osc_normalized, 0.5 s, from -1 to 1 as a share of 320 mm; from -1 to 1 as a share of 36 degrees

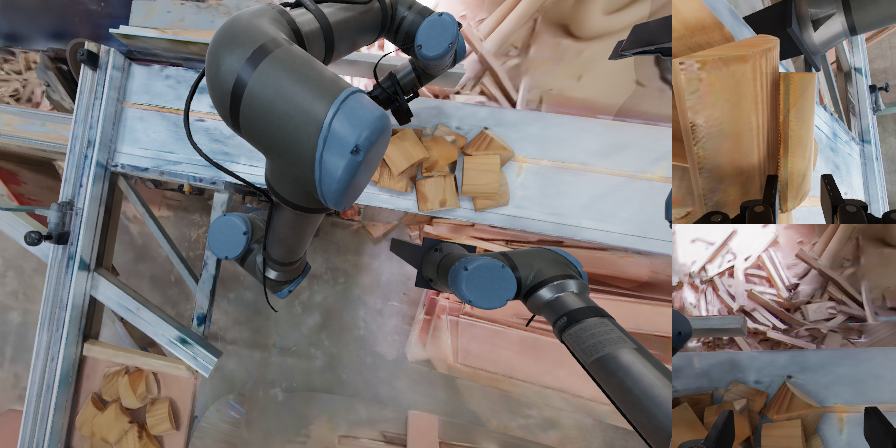R 377 -358 508, 45 1 -89, 0 -100 -1, 88. L 367 83 186, -52 76 -40, -4 45 89, 31. Camera 75 -2 857, 0 9 -100, 17 -98 -9

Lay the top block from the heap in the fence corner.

[0.000, 0.000, 0.000, 0.000, 0.000, 0.000, -1.00, -0.008, 0.023, 0.011, 0.000, 0.000, 0.000, 0.99]
